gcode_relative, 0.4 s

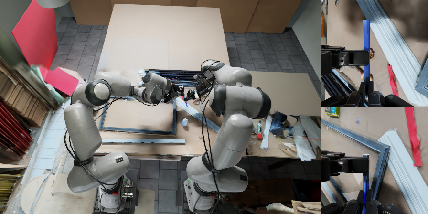R 538 -187 109, -17 69 -71, 16 -69 -71, 8. L 583 -163 109, 17 -68 -71, -16 69 -70, 9. Camera -136 9 1169, 50 -1 -87, 2 -100 3

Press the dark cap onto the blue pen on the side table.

T1 G91 G1 X-0.1 Y0.2 Z0.5 A0.0 B0.0 C0.0 S0.2
T2 G91 G1 X-1.5 Y5.7 Z5.8 A0.0 B0.0 C0.0 S24.1
